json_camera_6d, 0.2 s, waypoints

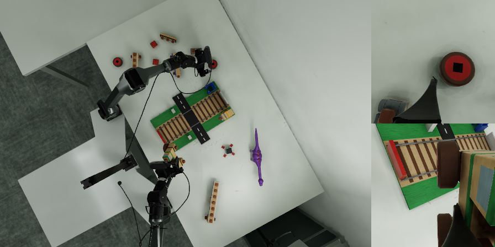R -57 178 1156, 29 -61 73, 87 -14 -47, 31. L 121 -325 1290, 62 -10 78, 21 98 -4, 75. Camera 1331, 0 -4 -100
{"right": {"position": [-0.057, 0.178, 1.156], "rotation": [-0.388, -0.777, -0.496, 0.874, -0.139, -0.467], "gripper": 0.031}, "left": {"position": [0.121, -0.325, 1.290], "rotation": [0.759, -0.186, -0.624, 0.207, 0.977, -0.039], "gripper": 0.075}}

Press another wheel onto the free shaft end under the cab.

{"right": {"position": [-0.056, 0.172, 1.155], "rotation": [-0.573, -0.721, -0.390, 0.747, -0.263, -0.611], "gripper": 0.000}, "left": {"position": [0.121, -0.328, 1.291], "rotation": [0.754, -0.191, -0.629, 0.218, 0.975, -0.034], "gripper": 0.076}}
